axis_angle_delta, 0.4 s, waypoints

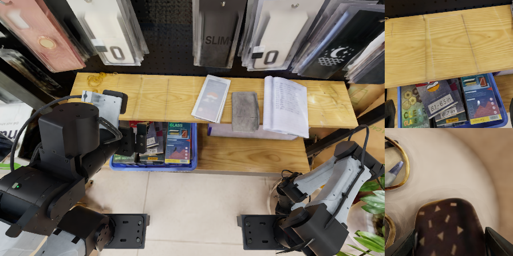R 39 -432 52, -46 -36 -81, -81 54 22, 59. L 247 167 581, 75 -13 -65, -17 -98 0, 98. Camera 53 3 1000, 40 1 -92, 1 -100 0

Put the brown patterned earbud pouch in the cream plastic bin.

right position: -0.7 0.5 0.4; rotation: 0.47 0.86 0.17 3.2; gripper: 5.4
left position: 0.0 0.0 -0.1; rotation: -0.33 -0.93 -0.17 0.6; gripper: 9.8
